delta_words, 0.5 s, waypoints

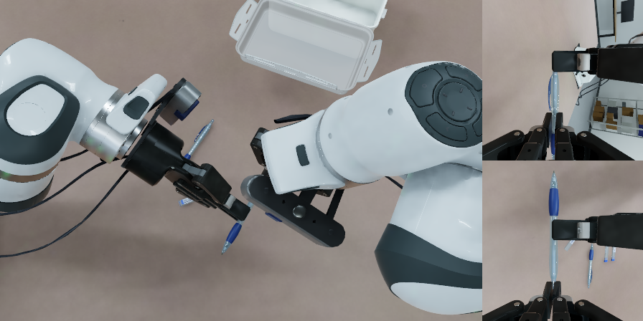R 51 629 283, -33 91 24, -82 -41 40, 5. L 4 639 227, 81 41 -43, 32 -91 -25, 8. Camera 799, 1 90 43, 100 -1 0

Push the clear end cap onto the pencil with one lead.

R left 1 up 1 near 1 tipaway 0 open 19 L right 1 away 1 tipaway 0 close 3
